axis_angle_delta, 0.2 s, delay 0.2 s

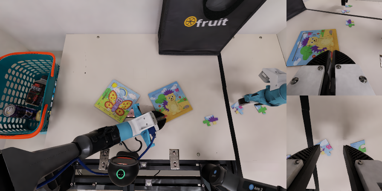R 271 -458 44, 4 2 -100, 4 -100 -2, 52. L 206 -97 33, 32 -82 -47, -93 -36 1, 4. Camera 143 -26 585, 28 1 -96, 1 -100 -1

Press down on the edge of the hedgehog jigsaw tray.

right position: -0.7 -7.1 -1.1; rotation: 0.03 0.01 1.00 18.6; gripper: 5.2
left position: 0.0 0.2 0.0; rotation: 0.97 0.23 0.03 0.5; gripper: 0.3
